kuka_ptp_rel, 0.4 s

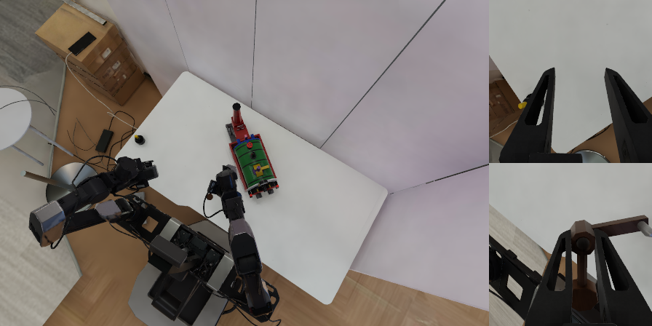R joints 47 126 -82 11 21 37, 290 69 148, 12 63 -76, 33 -75 -57, 18. L joints -18 63 -47 34 7 34, 204 284 268, 65 -7 -76, -60 -67 -45, 38. Camera 165 -159 1323, 22 14 -97, 53 -85 0

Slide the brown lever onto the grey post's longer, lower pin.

R: PTP_REL {A1 -0.32, A2 -3.54, A3 0.24, A4 -8.76, A5 13.72, A6 3.83}
R: GRIP(0.0)
L: PTP_REL {A1 -14.17, A2 3.78, A3 -1.41, A4 -1.35, A5 5.53, A6 17.72}
L: GRIP(39.0)
